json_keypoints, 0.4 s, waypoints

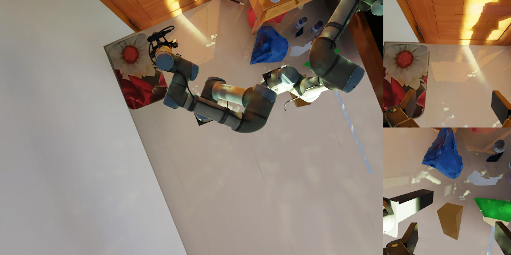R 184 -647 647, -1 35 -93, 14 -93 -35, 88. L 381 327 828, 50 0 -86, 1 -100 0, 87. Camera -63 222 2140, 0 10 -100, -37 -92 -9
{"right": {"points": [185.1, -689.2, 759.3, 177.0, -596.8, 666.0, 191.5, -696.4, 628.1]}, "left": {"points": [320.2, 326.4, 931.8, 380.9, 272.8, 828.3, 380.1, 380.2, 827.9]}}

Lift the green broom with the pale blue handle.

{"right": {"points": [129.5, -794.7, 613.2, 139.8, -705.4, 517.2, 153.8, -807.0, 484.5]}}
